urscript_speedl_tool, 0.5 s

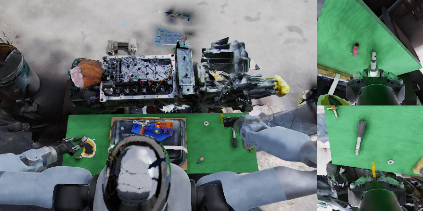R 351 1162 412, -12 86 50, -98 -1 -22, 8. L -366 1224 314, 52 68 52, -71 0 71, 30. Camera 1726, 1 92 38, 100 -1 0

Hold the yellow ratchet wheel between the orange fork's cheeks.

speedl(in_tool([0.000, 0.000, 0.000, 0.00, 0.00, 0.00]), a=5) # right
rq_move(255) # right
speedl(in_tool([0.001, 0.001, 0.003, -0.01, 0.00, 0.00]), a=5) # left
rq_move(145) # left
